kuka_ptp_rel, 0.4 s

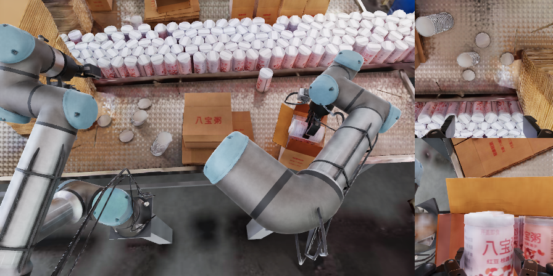R joints 44 -115 126 -88 -94 66, 254 -400 199, -20 12 -97, 91 -35 -23, 65. L joints 72 -127 113 -104 -81 -15, 371 373 423, 50 1 -87, 0 100 1, 88. Camera -190 -13 1020, 47 0 -88, -5 -100 -2

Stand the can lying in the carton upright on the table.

R: PTP_REL {A1 -1.98, A2 2.68, A3 -3.45, A4 4.16, A5 5.55, A6 -4.17}
R: GRIP(25.2)
